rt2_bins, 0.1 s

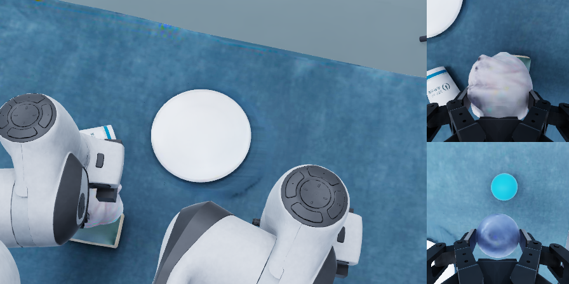R 299 -101 164, 0 -1 -100, -100 0 0, 58. L 342 237 128, 0 1 -100, -99 -12 0, 72. Camera 141 -24 1003, 36 7 -93, 18 -98 0

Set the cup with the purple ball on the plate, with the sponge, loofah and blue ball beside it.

0 128 128 128 128 128 128 200 124 129 126 128 128 127 155
